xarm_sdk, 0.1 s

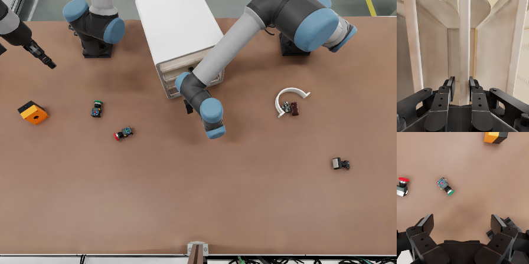R 329 -526 318, -2 2 -100, -67 -75 0, 85. L 283 -10 159, -94 -34 2, 3 -3 100, 21. Camera 834 32 938, -34 -2 -94, 0 100 -2
right.set_servo_cartesian([329.2, -526.1, 317.8, -179.8, 1.7, -41.8])
right.set_gripper_position(850)
left.set_servo_cartesian([282.7, -9.9, 158.6, 88.8, 2.3, -70.3])
left.set_gripper_position(208)

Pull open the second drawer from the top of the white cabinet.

right.set_servo_cartesian([329.1, -526.0, 317.7, -179.8, 1.7, -41.8])
left.set_servo_cartesian([282.3, -9.8, 162.3, 88.9, 1.9, -70.3])
left.set_gripper_position(130)
